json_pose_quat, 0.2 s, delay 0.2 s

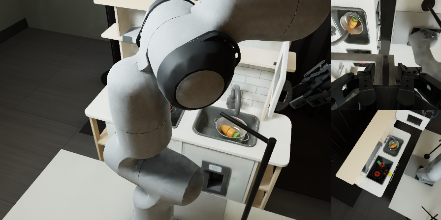R 253 -292 387, -2 63 -78, -100 -6 -3, 42. Camera -378 -174 822, 71 26 -66, 35 -94 0
{"arm": {"position": [0.253, -0.292, 0.387], "rotation": [0.238, -0.691, 0.641, 0.235], "gripper": 0.042}}

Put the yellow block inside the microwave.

{"arm": {"position": [0.260, -0.315, 0.465], "rotation": [0.225, -0.689, 0.652, 0.223]}}
